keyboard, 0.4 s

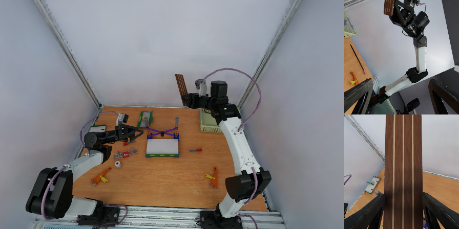R 75 499 517, -65 37 66, 75 42 51, 49. L -154 560 358, 98 -18 10, -13 -91 -39, 73. Camera 895, 0 77 63, 100 0 0

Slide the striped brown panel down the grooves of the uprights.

R> a60 f6 s65 k4 q3 j13 x42 L> d15 r2 s3 e1
